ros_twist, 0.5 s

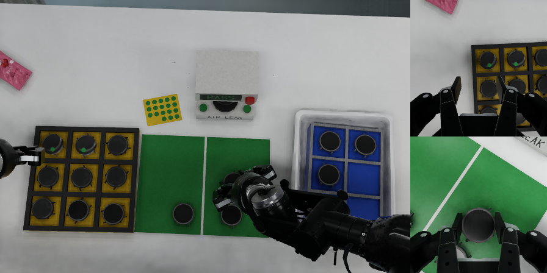R 375 -45 38, 35 25 -90, 57 -82 0, 46. L 390 383 125, 37 0 -93, 0 -100 0, 57. Camera 155 0 1101, 28 2 -96, 7 -100 0

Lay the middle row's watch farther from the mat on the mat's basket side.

right_twist: {linear: {x: 0.000, y: 0.002, z: -0.023}, angular: {x: 0.00, y: 0.00, z: 0.00}}
right_gripper: {position: 0.028}
left_twist: {linear: {x: 0.000, y: 0.000, z: 0.000}, angular: {x: 0.00, y: 0.00, z: 0.00}}
left_gripper: {position: 0.057}
